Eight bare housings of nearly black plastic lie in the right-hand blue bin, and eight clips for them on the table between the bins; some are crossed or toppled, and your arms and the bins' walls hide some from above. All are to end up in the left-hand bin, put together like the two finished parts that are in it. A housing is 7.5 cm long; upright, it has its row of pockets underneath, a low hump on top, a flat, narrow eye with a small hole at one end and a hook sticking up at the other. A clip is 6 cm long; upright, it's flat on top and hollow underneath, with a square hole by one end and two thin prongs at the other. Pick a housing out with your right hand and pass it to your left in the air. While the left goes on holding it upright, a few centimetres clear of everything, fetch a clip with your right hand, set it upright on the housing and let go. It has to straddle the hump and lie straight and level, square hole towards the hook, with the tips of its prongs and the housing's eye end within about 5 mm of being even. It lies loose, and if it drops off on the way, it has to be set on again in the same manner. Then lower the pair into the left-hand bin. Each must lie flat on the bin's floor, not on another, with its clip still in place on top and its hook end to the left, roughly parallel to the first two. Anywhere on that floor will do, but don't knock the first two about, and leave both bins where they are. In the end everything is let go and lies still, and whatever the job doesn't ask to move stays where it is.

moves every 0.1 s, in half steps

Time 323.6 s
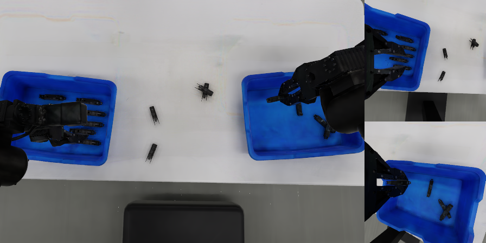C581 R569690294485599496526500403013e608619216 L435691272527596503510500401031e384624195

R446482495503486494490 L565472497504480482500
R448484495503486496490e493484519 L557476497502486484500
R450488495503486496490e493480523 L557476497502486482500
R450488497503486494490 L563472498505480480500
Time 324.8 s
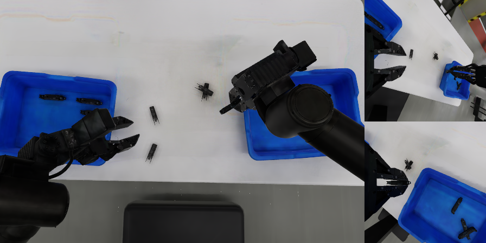C581 R536686289494600496553500415013e597616229 L470680271553580529547500412031e401645186

R444490497504484497490e475472533 L561484500510478483500
R452488498504486497490 L556486491506486485500
R452490496503486496490 L553488493508484487500e566538460
R444490497505484495490 L561484498512478483500e584544447
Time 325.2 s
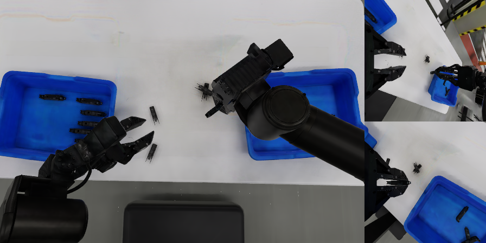C581 R525685288497600498562500421013e592613234 L481677271555572542559501419031e413653180

R450490497504486497490e470476526 L562490488508486485500
R452492496503488496490e472470527 L551488493510484487500
R456490500505486495490 L557484497512482485500
R452490498504486497490 L558490490508486485500
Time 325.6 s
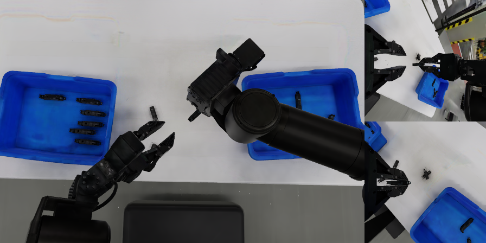C581 R515684286499600499569500427013e585610238 L492675270556564553568501426031e426658170

R480494501502494498490 L536504503503492494500
R497496504 L525516511
R505496505e503476508 L516516518
R505496505e503472508 L512512516
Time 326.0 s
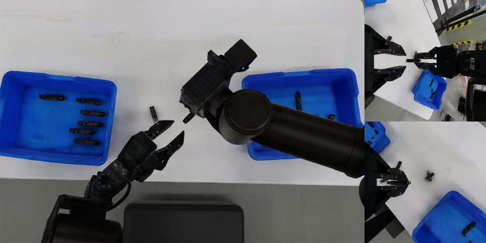C581 R512684285499600500571500429013e583609240 L498677272556562555570500429031e432659168

R509494509 L510508513
R504498503 L511508511
L511506511e492500511
L509506511e488500513
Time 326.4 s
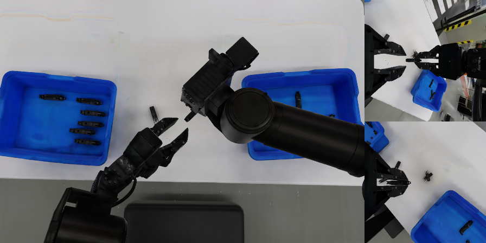C581 R512683286500600500571500429013e583607240 L500679273556562555570500429031e433659170

L504506513
L505504509
L503500504
L502498502
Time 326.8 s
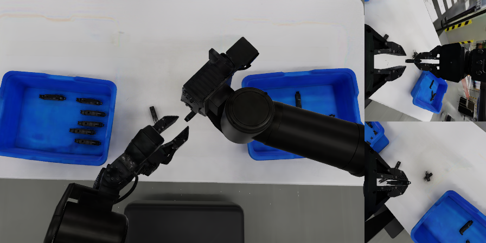C581 R512683286500600500571500429013e583607240 L500681275556562555570500429031e432659171

L502498502
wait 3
L507506507
L514512514499500504500
L516516514
L512512514
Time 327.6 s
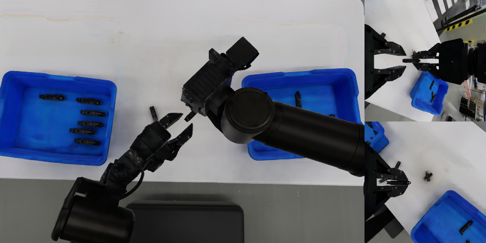C581 R512683286500600500571500429013e583607240 L503683277555563555570501429031e434659174

L507510509e492500515
L505506507e488498515
L497504504
hold
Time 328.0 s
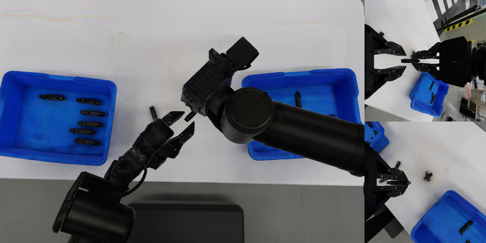C581 R512683286500600500571500429013e583607240 L504684278555563555570501429031e433659175

L500502500500500500469
L500500500500500500469
L498502500498500500478
L498500500498500500487
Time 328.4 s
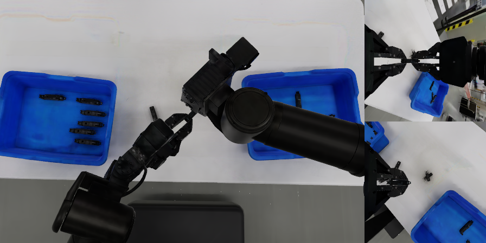C581 R512683286500600500570500429013e583607240 L504684278555563555570501429013e433659175

L498500500500500500487
L500500500500500500487
R500500502500500500518
R500500502500500500518
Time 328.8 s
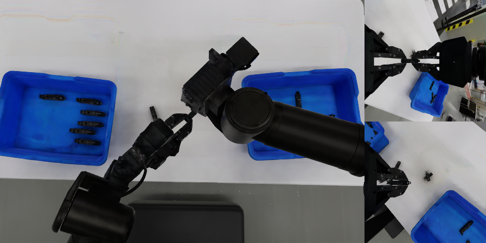C581 R512683286500600500570500429019e583607240 L504684278555563555570500429013e433659175

R500500502500500500515
R500500500500500500506
hold
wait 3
R500488500
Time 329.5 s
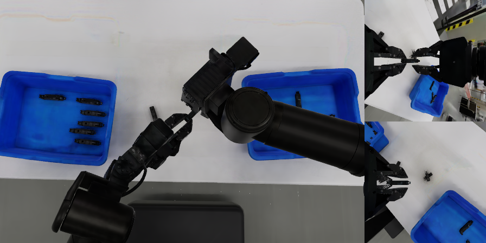C581 R513683286500600500570500429029e583606240 L504684278555563555570500429013e433659176

R500476500
R500460502
R500452502
R500468502 L474498499500516500490
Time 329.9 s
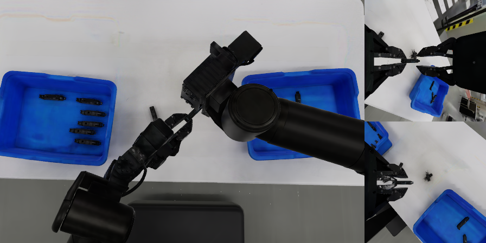C581 R512676286500600500571500429029e584604241 L504684277557563553568500427013e430658176

R500488502 L446494499500534500490e397472529
Re502486502 L420494510504536503490e380460535
Re501486504 L422492510504536503490
R490510501505486495500 L427494504502536502490
